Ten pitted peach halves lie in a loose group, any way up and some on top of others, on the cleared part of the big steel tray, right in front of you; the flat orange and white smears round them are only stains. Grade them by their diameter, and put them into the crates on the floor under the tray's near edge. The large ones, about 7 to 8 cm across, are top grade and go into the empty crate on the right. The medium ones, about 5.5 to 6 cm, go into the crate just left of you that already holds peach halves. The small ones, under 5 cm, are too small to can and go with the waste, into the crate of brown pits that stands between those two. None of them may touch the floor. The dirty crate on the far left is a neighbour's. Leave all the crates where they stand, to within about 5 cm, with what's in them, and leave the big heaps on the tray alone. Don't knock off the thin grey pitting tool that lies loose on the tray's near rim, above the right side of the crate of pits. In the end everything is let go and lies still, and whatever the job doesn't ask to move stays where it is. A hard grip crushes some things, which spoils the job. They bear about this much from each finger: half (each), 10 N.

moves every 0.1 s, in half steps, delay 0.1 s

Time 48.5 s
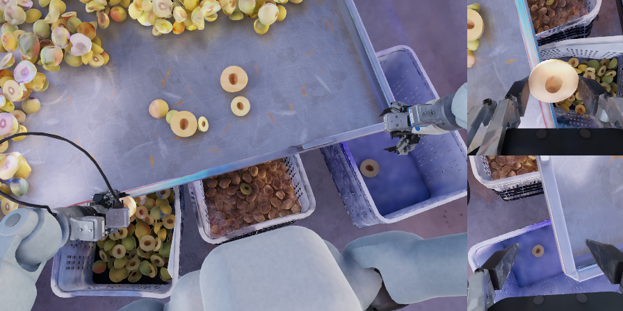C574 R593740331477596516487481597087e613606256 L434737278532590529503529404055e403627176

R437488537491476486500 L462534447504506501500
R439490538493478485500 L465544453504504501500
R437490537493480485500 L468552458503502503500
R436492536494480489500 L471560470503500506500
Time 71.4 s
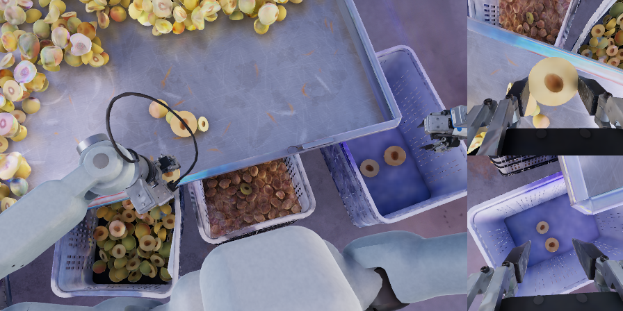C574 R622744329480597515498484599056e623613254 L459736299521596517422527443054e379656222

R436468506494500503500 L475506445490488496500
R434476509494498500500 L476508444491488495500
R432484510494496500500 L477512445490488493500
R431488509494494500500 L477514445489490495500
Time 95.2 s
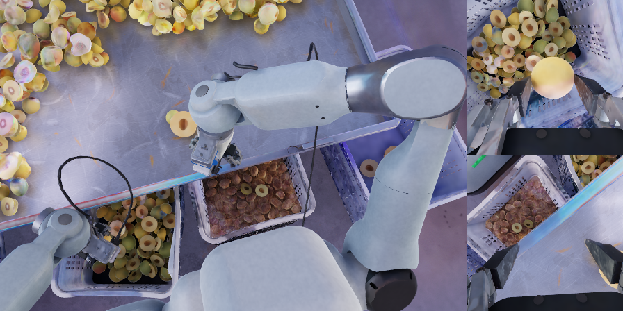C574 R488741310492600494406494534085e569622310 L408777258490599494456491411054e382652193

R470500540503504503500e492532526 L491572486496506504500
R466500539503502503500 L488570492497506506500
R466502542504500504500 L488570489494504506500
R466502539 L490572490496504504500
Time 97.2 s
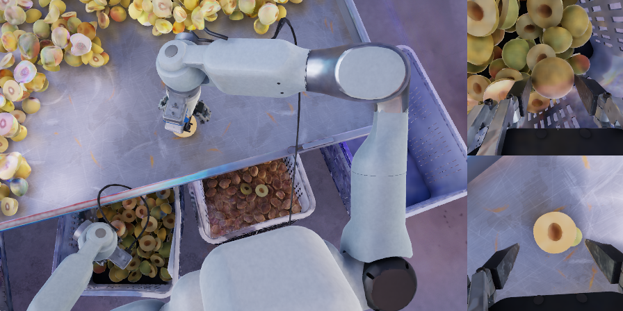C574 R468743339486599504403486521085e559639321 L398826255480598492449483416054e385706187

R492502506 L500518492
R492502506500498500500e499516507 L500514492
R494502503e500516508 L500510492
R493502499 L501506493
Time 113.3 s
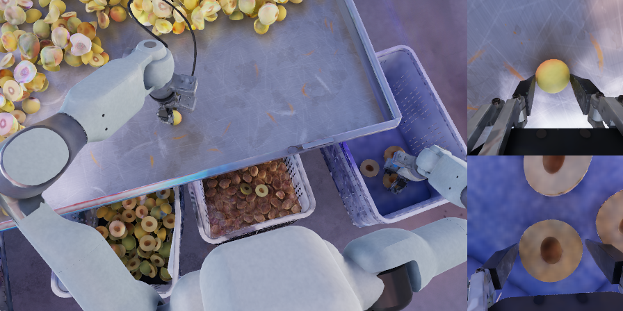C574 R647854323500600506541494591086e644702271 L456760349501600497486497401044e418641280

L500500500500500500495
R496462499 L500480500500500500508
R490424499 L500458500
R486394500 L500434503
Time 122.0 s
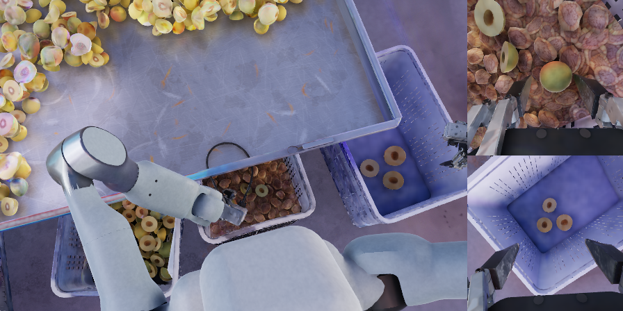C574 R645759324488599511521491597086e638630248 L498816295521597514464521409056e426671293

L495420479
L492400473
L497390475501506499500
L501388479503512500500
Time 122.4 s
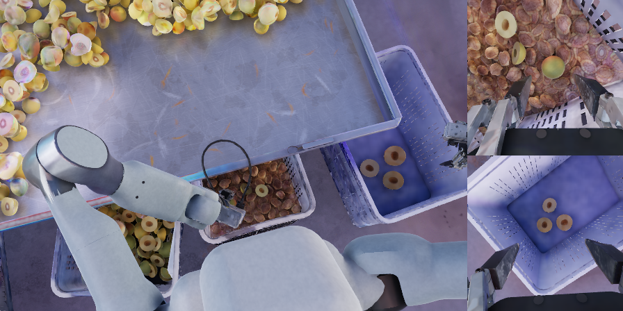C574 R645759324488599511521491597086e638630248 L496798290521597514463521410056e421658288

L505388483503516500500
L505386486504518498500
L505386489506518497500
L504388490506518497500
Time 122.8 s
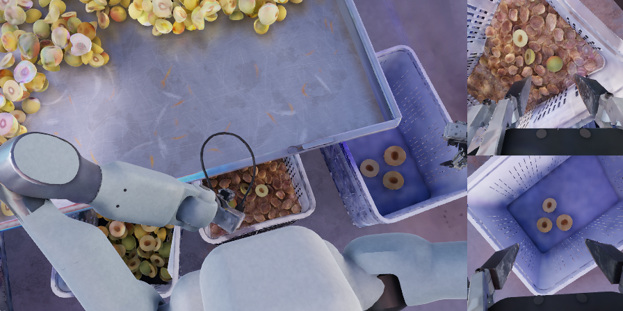C574 R645759324488599511521491597086e638630248 L496776287523596513453523415056e418637277

L505388491506520500500e491398408
L505388491506520500500e488410400
L504432498504512498500
L502476504
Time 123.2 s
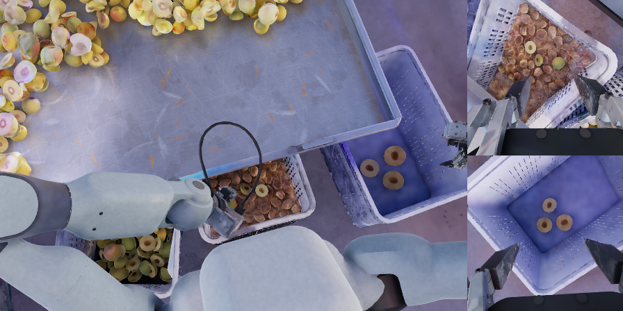C574 R645759324488599511521491597086e638630248 L497757286525596513444525421056e416622263

hold
hold
hold
hold
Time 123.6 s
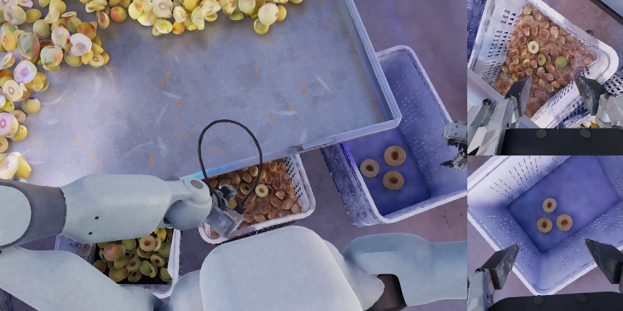C574 R645759324488599511521491597086e638630248 L497757286525596513444525421056e415620261

hold
hold
hold
hold
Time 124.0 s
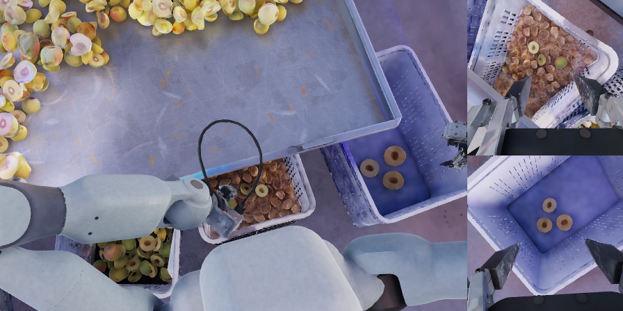C574 R645759324488599511521491597086e638630248 L497756286525596513443525422056e415620260

hold
hold
hold
hold
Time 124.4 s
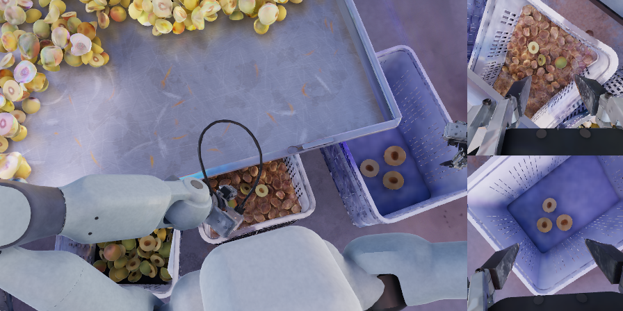C574 R645759324488599511521491597086e638630248 L497756286525596513443525422056e415620260

hold
hold
hold
hold
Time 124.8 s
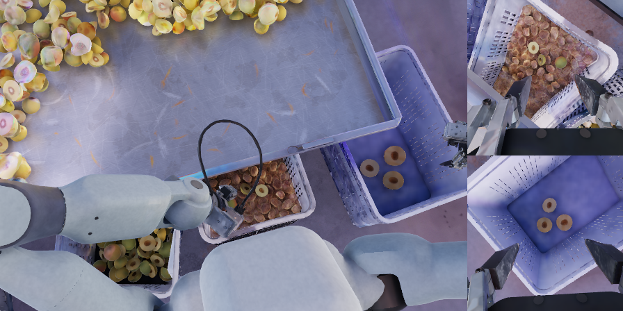C574 R645759324488599511521491597086e638630248 L497756286525596513443525422056e415620260

done
